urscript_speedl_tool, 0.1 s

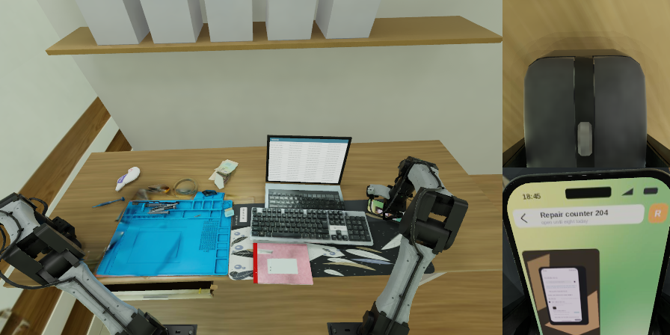R 518 791 460, -2 100 -3, 43 4 90, 74. L -697 772 331, -2 100 -1, 49 1 87, 60. Camera 806, -2 75 66, 100 2 0

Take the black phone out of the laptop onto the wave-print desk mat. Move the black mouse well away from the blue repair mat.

speedl(in_tool([0.001, -0.006, -0.002, 0.00, 0.00, 0.00]), a=5) # right
rq_move(91) # right
speedl(in_tool([0.007, 0.008, 0.031, 0.00, 0.00, 0.00]), a=5) # left
rq_move(126) # left
